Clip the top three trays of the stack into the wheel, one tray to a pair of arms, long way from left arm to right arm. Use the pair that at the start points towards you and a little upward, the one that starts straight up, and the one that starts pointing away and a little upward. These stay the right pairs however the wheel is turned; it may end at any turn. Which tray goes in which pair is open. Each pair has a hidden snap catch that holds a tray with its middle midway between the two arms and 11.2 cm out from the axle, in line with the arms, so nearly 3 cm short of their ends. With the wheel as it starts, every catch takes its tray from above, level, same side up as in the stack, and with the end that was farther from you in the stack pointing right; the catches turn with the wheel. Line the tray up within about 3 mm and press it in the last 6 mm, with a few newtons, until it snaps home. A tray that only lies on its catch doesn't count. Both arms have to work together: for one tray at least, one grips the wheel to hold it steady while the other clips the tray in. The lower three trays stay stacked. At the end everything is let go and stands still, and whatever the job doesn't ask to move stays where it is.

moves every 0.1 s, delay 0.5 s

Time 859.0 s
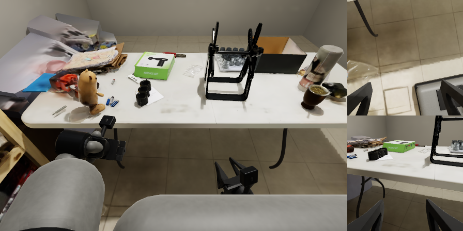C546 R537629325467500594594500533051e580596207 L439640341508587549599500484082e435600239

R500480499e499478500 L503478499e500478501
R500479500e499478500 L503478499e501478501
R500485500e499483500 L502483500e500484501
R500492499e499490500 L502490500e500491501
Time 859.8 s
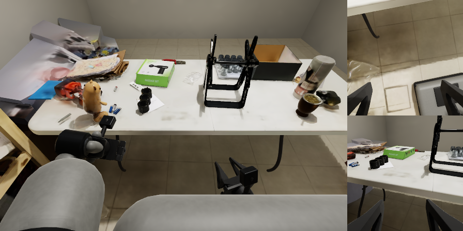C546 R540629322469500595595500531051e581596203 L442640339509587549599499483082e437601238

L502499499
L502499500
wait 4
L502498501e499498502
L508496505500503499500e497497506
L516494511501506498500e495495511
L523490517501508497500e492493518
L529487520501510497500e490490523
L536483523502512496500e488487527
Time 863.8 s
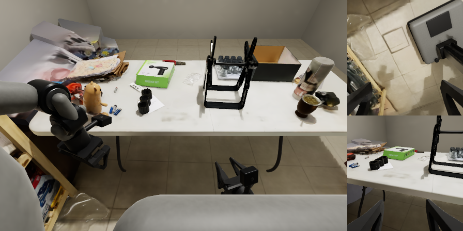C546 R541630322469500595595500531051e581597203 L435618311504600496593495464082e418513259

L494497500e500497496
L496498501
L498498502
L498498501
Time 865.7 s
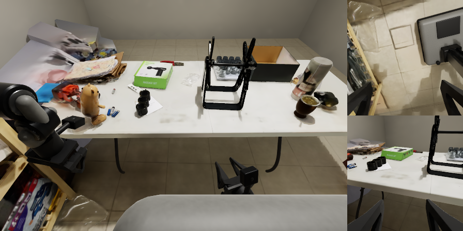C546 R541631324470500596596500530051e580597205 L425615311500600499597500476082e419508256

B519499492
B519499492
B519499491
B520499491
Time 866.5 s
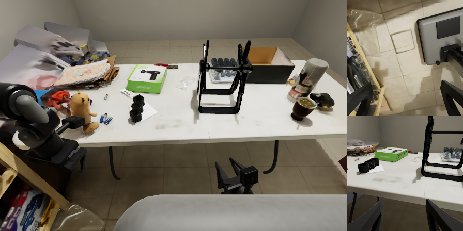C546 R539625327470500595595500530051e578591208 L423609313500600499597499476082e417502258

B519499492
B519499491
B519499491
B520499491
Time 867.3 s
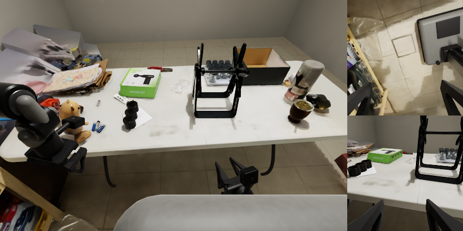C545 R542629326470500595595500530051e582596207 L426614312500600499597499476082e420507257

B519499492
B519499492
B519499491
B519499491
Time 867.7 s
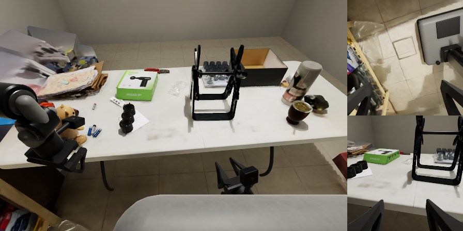C546 R543629322469500595595500531051e583596203 L427614307500600499597499477082e421507252

B520499491
B520499492
B520499492
B520499492
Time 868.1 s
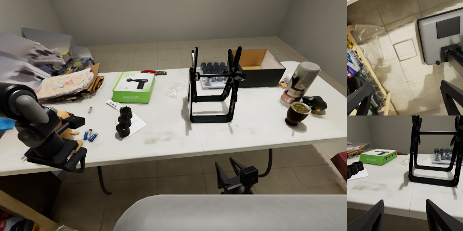C545 R538632326469500595595500531051e579599207 L422617310500600499597499477082e417510255

B519499491
B519499491
B519499492
B519499492
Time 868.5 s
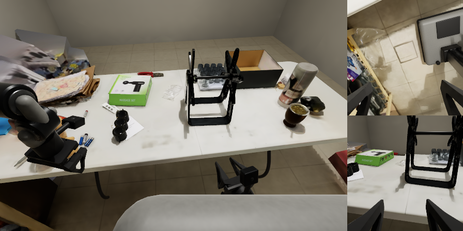C546 R540627326469500595595500531051e580594207 L424612311500600499597499477082e418505256

B520499492
B520499491
B520499492
B520499491
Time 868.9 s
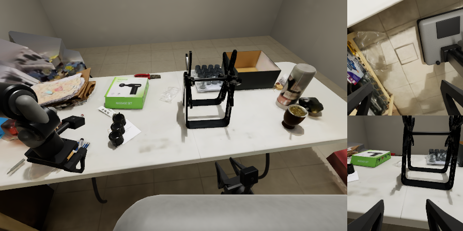C546 R541630324469500595595500531051e581596205 L425614309500600499597499477082e419507254

B519499492
B519499492
B519499492
B519499492
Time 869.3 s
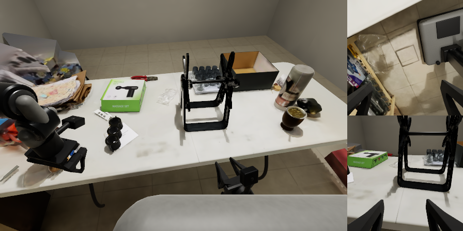C546 R541635323468500595595500532051e582602204 L425620307500600499598499478082e420513252

B520499491
B520499491
B520499491
B520499491
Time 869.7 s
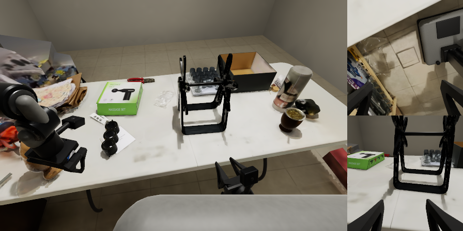C547 R539629325469500595595500531051e580595206 L423613310500600499597499477082e418507255

B519499492
B519500492
B519500492
B519500492
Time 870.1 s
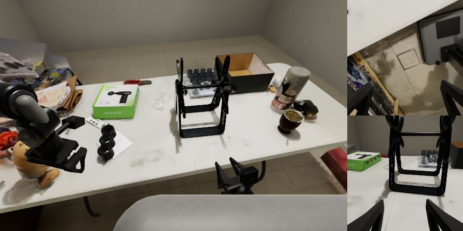C546 R544630329469500595595500531051e584597210 L428615314500600499597499477082e422508259

B520499491
B520499491
B520499491
B520499492
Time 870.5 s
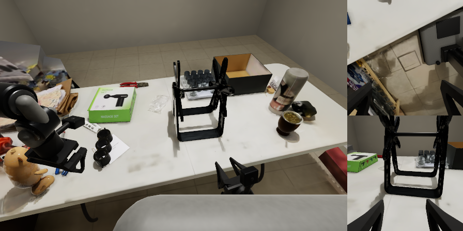C546 R542631324470500595595500530051e582597205 L426615310500600499597499477082e420508255

B519499492
B519499492
B519499492
B520499492
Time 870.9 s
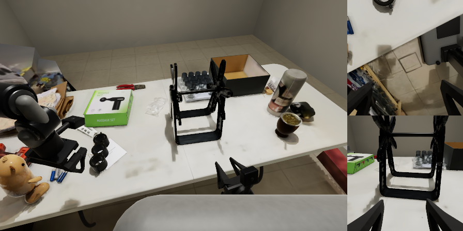C546 R540631325469500595595500531051e581597206 L424615310500600499597499477082e419508255

B520499492
B520499491
B520499491
B519499491
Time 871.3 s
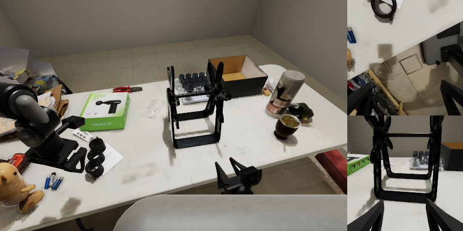C546 R537630324469500595595500531051e577596205 L421614310500600499597499477082e415507255

B519499492
B519499492
B520500492
B520500491
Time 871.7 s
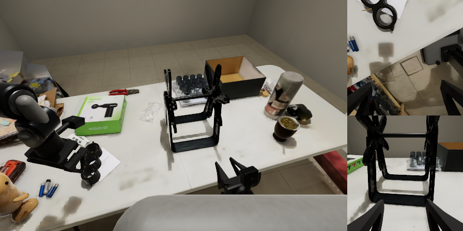C546 R542628325470500595595500530051e582594206 L426612312500600499597499476082e420505257

B520500491
B520499491
B519499492
B519499492
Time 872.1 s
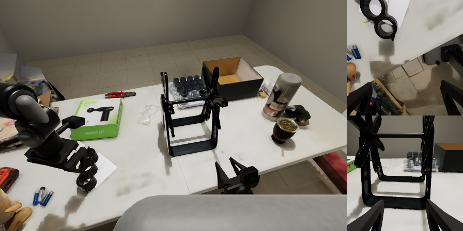C546 R541630324472500596596500528051e578596204 L425614312500600499597499475082e418507258

B519499492
B520499492
B520499491
B520499491
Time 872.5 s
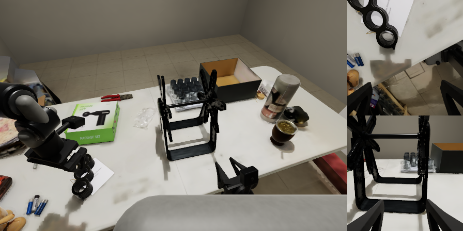C546 R541626327470500595595500530051e580592207 L425610313500600499597499476082e419503258

B520499491
B520499492
B519500492
B519500492
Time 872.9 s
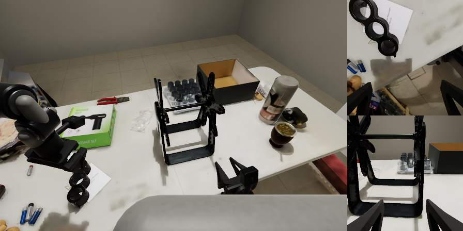C546 R543631326470500595595500530051e583598207 L427616312500600499597499477082e421509257

B519500492
B520499492
B520499492
B520499491
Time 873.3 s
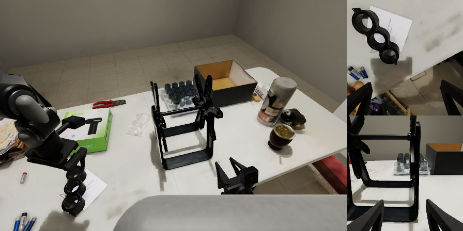C546 R541630325470500595595500530051e580597206 L425615311500600499597499477082e419508256

B515499494
B510500496
hold
hold
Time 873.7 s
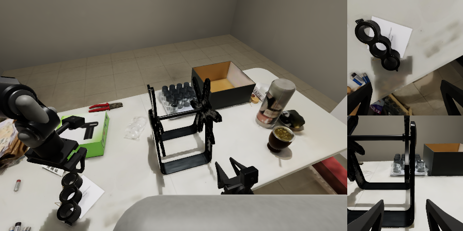C546 R541631324470500595595500530051e580598204 L425616310500600499597499476082e419509255

hold
hold
hold
R499499502 L495505498500496500500
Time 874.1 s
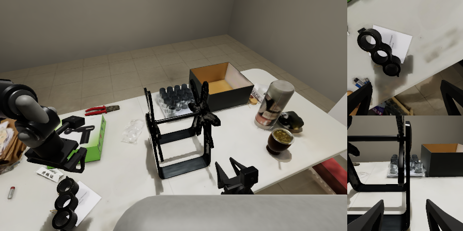C546 R539629322469500595595500531051e580596203 L423614308500600499597499477082e418507252

R498499504 L489511496500492500500
R496499506500500500494e508501511 L479520492500485501500
R495498509500500500494e509502514 L473528487499481501500
R496500509500501500494 L471531484498479500500
R498501509 L471531483498479500500
R497501509500502500495 L473531485499479500500
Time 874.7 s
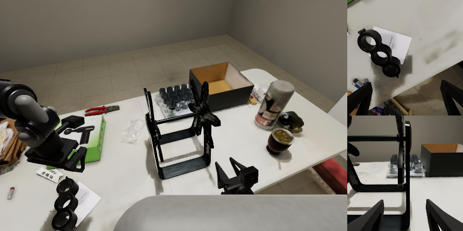C546 R539629323469500595595500531050e580596205 L421616308501600500599499484082e417508253

R497499510 L473532486499479501500
R497499510500502500495e500504510 L479536489499485501500
R497499510e500504510 L486540492499490500500
R498500509 L497539495499496499500e503521524
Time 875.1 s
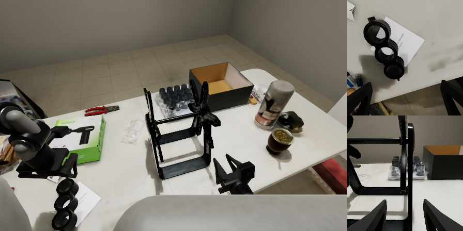C546 R537629326468500595595500532043e581597208 L412626304501600500600499509082e416512255

R499500507 L502535497e504519523
R499500505 L504525500
R499500504 L503517505
R500501503 L502509501
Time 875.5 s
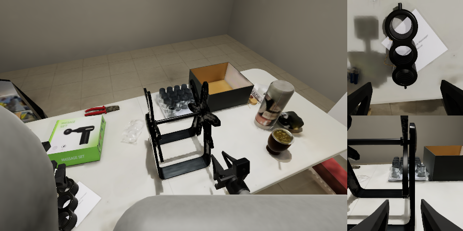C546 R535628329468499595595500532037e580599210 L402639299499600499595501532082e415519260

L501504498
hold
hold
hold
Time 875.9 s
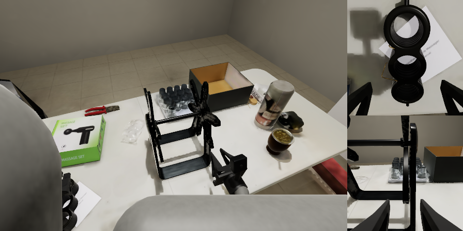C546 R534628331468499595595500532037e580600212 L402649299500600499595501532082e416525266

hold
hold
hold
hold
R498500507500502499500 L500506500
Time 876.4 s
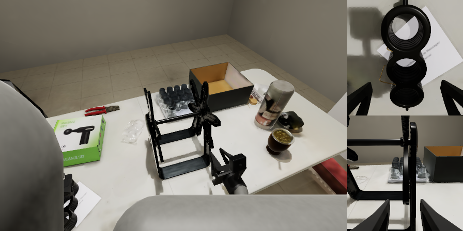C546 R534629332469499595595500531037e580601212 L402651299500600499595500532082e416526267

R496501514 L501512499
R495499519 L502515498
R496497521501501500500 L503515497
R495497517e484508507 L501512499
R495497513e483506504 L502510498
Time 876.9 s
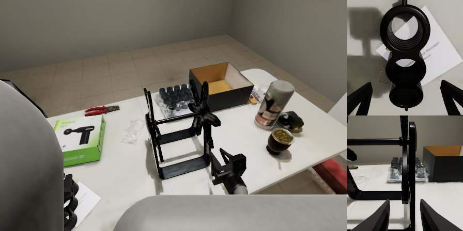C546 R534629332470500595595499530037e579601214 L402651299500600499595500532082e416527268

R496498508 L501507499
R495501505 L501505500
R495499503500497499500
R495498501500497500500
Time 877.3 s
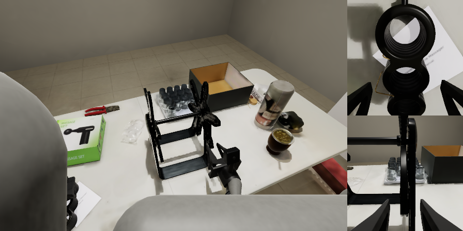C546 R532629340473500596596499527037e575604218 L403657299500600499595500532082e416531270

R495498500500497500500
R496498500500497500500
R496498500500497500500
R496498500500497500500
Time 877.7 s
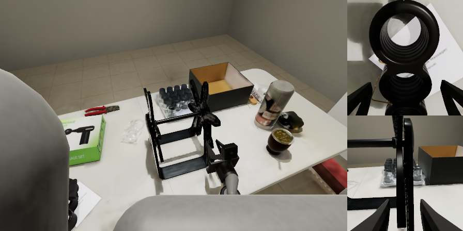C546 R532630342475500597597500525037e572606219 L403660298500600499595500532082e416533271

R496499499
R498499499
hold
hold
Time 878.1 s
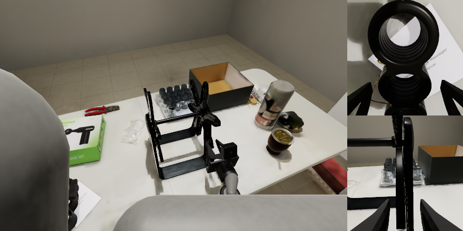C546 R532630342475500597597500525037e572606219 L403660298500600499595500532082e416533271

hold
R500499500500500500463 L500499500501500499460
R500499500500500500463 L500499500501500499460
R500499500500500500478 L499499499500500500460
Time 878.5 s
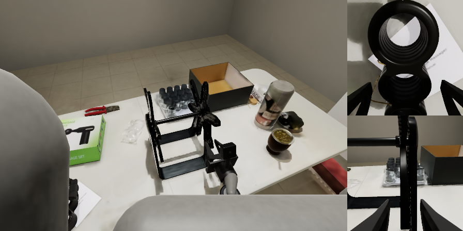C546 R531630342473500596596500527037e572606219 L403660298500600499595500532082e416533271

R501499500500500500491 L499499498499500500460
R501499500500500500491 L499499498499500500460
R501499500500500500491 L499499499500500500460
hold
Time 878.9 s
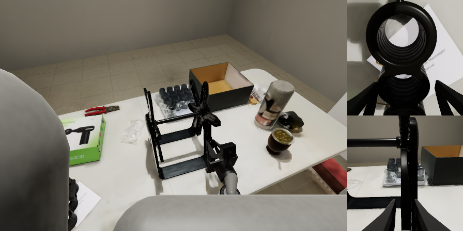C546 R531630342472500596596500528009e572606219 L404660299501600500595499532055e416533271

hold
hold
hold
hold
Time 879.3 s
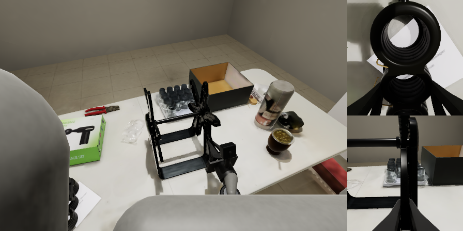C546 R531630342472500596596500528009e572606219 L403659298501600499595499533055e416530269

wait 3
L500485501
L500472501
L501450503
L501435507
L510437509501508502490
L517446513502516502490
L528457514501523501490
L533460515501525501490
L534461516502525501490
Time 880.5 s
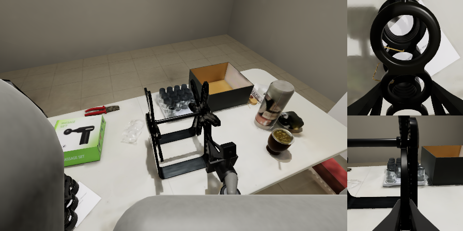C546 R531630342472500596596500528009e572606219 L405645298503600498595498532055e416523264

L537462515501525500490
L536462516501524500490
L536462516501525501490
L537462516501526501490
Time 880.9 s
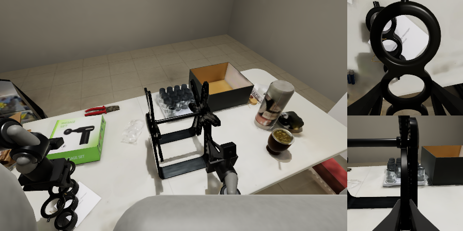C546 R531630342472500596596500528009e572606219 L415627302501600498600499506055e417511256

L538461518502526501490
L538462518502525501490
L538464516501525500490
L539467516501525501490
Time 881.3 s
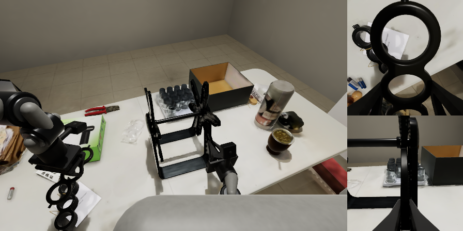C546 R531630342472500596596500528009e572606219 L431612307501600498595498468055e420505254

L539469516501525501490
L545472516501524501490
L548474517501522501490
L556478519500518501490
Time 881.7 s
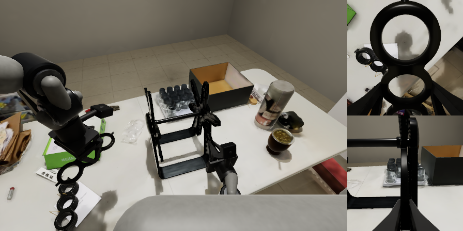C546 R531630342472500596596500528009e572606219 L444600312501600498581498442055e423500255

L561481520500514501490
L564488521500513500490
L563493521500513501490
L563497519499512501490
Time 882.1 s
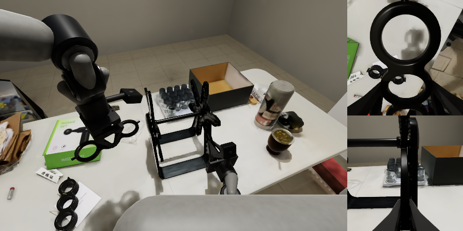C546 R531630342472500596596500528009e572606219 L463589319501600498557498418055e430495263

L566497519499512500490
L555505515499510500490
L543514511498508501490
L522523505499505501490
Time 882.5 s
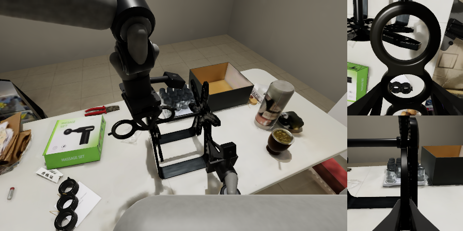C546 R531630342472500596596500528009e572606219 L485584327501600498543498410055e440494275

L508526502
L501519500
L500513500
L502505501
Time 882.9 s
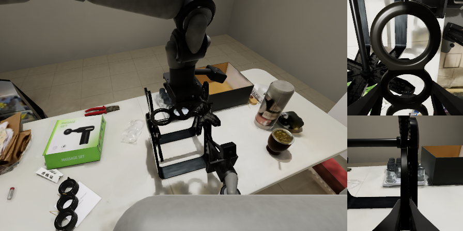C546 R531630342472500596596500528009e572606219 L506585334501600497531497405055e452497288

L502501502
hold
hold
hold
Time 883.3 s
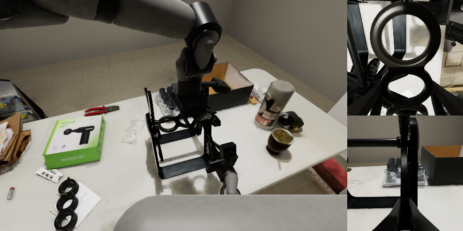C546 R531630342472500596596500528009e572606219 L508593334500600496529496404055e455501293

hold
hold
hold
hold
L502499501
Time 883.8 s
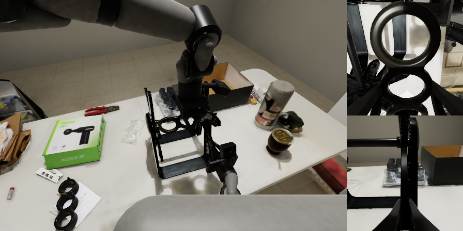C546 R531630342472500596596500528009e572606219 L508594334500600497529497404055e455502293

L504499502
L504502502500501500490
L502505500
L501507500
L499507500
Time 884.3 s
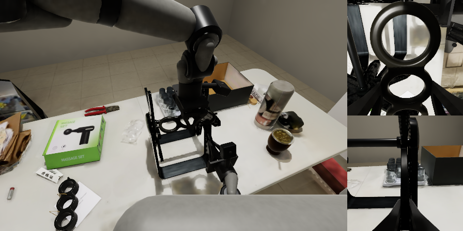C546 R531630342472500596596500528009e572606219 L508594334500600497529497404055e456502294

L499507501
L499504500
L499505500
L500506501
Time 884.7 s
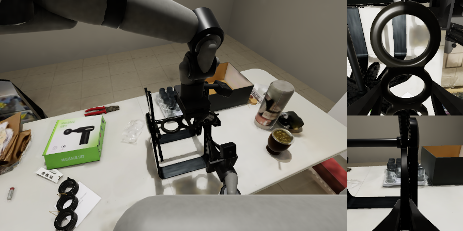C546 R531630342472500596596500528009e572606219 L509596334500600496529496404055e457503294

L500507500
L500504500
hold
hold
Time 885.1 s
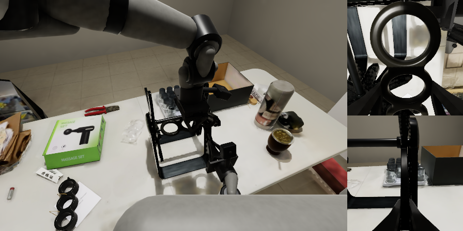C546 R531630342472500596596500528009e572606219 L509598334500600497529497404055e457504295

hold
L499500500
L498500500500501500490
L498501500
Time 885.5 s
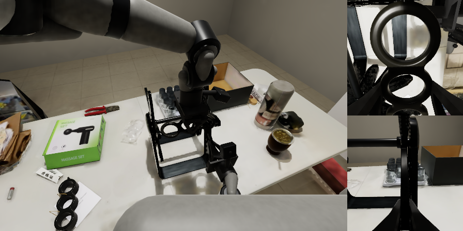C546 R531630342472500596596500528009e572606219 L509600334500600496528497404055e457505296

L499502499
L500503498
L500504497
L500504497
L500505497
L500505497
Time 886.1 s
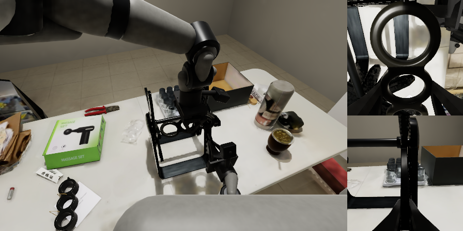C546 R531630342472500596596500528009e572606219 L509600335500600498528498404055e457505296

L500506496
L500507495
L500507495
L500500500500500500490
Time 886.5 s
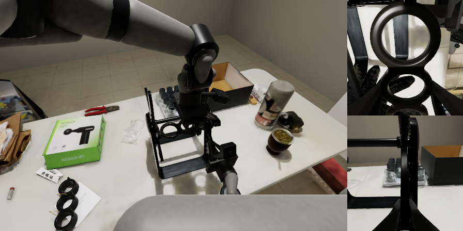C546 R531630342472500596596500528009e572606219 L509602335500600498528498404055e456506296

hold
hold
hold
L500501499499500500524
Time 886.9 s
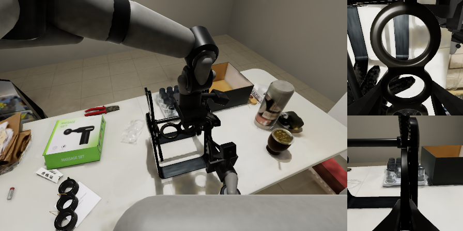C546 R531630342472500596596500528009e572606219 L509602335500600498528499404055e456506297

L500501499499500500524
L500500499500500500522
L500499499500500500505
hold
hold
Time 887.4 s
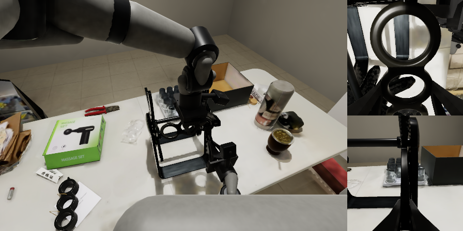C546 R531630342472500596596500528009e572606219 L509602335500600498528499404064e456507297

hold
L498487499
L497474498
L489456496
